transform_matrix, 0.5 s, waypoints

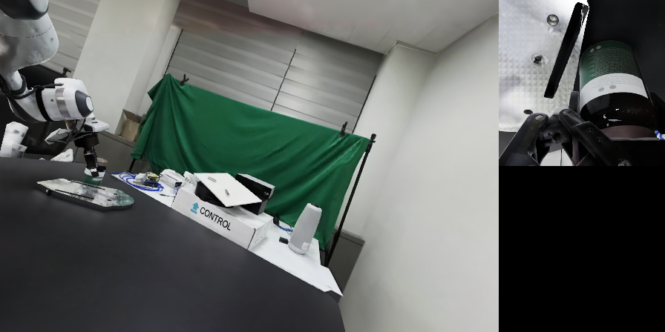R 743 358 62, 38 -26 -89, 61 80 2, 64. Camera 81 -367 349, 98 22 -4, 21 -90 37
matrix: -0.700 0.606 0.379 0.743 0.545 0.795 -0.265 0.358 -0.461 0.021 -0.887 0.062; gripper: 0.064

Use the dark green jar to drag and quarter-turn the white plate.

matrix: -0.691 0.622 0.369 0.672 0.548 0.783 -0.294 0.325 -0.471 -0.001 -0.882 0.058; gripper: 0.024
